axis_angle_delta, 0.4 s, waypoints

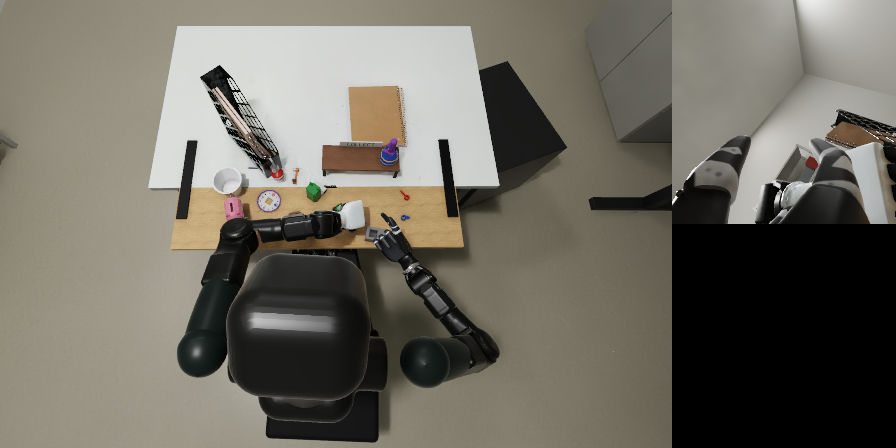R 384 -176 180, 61 53 58, 55 24 -80, 45, tips 9 37 211, 15 96 203, -3 55 138, -25 64 135, -47 75 136. L 403 -81 26, 0 -1 -100, 44 -90 1, 57, tips 5 36 183, 15 143 186, 25 88 133, 47 96 126, 69 107 120. Camera 31 -35 1120, 32 0 -95, 4 -100 1

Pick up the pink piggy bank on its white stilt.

right position: 0.0 0.0 0.0; gripper: 5.2; thumb: 0.0 0.1 0.0; index: 0.0 -0.1 0.0
left position: -0.1 0.5 4.2; rotation: -0.84 -0.51 -0.19 1.2; gripper: 6.4; thumb: 0.0 0.0 0.0; index: 0.0 0.0 0.0
